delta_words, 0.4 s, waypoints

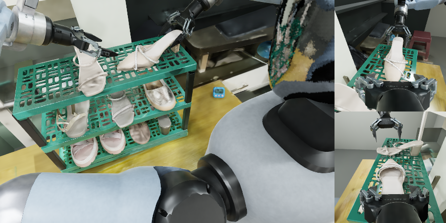R -8 383 676, -70 58 -42, -51 0 86, 87. L -179 340 560, 65 56 52, 63 0 -78, 102. Camera 887, 0 75 66, 100 0 0

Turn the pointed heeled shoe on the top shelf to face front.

R right 90 up 92 away 52 tipnear 2 cw 8 tipleft 3 open 1 L right 0 open 1
